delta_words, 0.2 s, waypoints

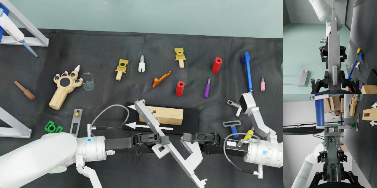R 113 795 274, -99 0 17, 0 100 -1, 27. L 50 795 267, 100 0 9, 0 100 0, 26. Camera 955, 0 89 45, 100 0 0

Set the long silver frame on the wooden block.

R down 1 tipaway 0 close 14 L right 0 tipaway 0 open 5
